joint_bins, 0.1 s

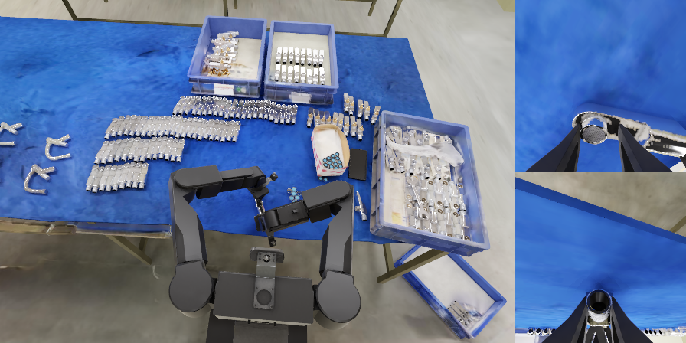R joints -82 9 108 -113 23 75 23, 366 10 23, 47 16 -87, -32 95 0, 20. L joints 86 -18 -110 80 99 7 -69, 469 47 29, -10 -4 -99, -79 -60 10, 35. Camera -111 19 1220, 52 3 -86, 7 -100 1

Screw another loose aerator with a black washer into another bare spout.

128 128 128 128 128 128 128 32 128 128 128 128 128 128 128 88
